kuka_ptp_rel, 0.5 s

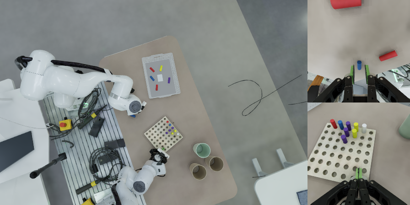R joints 17 1 16 -166 2 205 0, 421 -152 30, 55 34 -76, 53 -85 0, 0. L joints -19 -10 -15 -148 15 116 10, 312 273 42, -14 40 -90, -79 -60 -15, 30. Camera 406 -19 1437, 5 13 -99, 94 -35 0

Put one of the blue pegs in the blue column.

L: PTP_REL {A1 0.96, A2 5.96, A3 1.08, A4 4.91, A5 -0.61, A6 -7.38, A7 4.80}
L: GRIP(29.0)
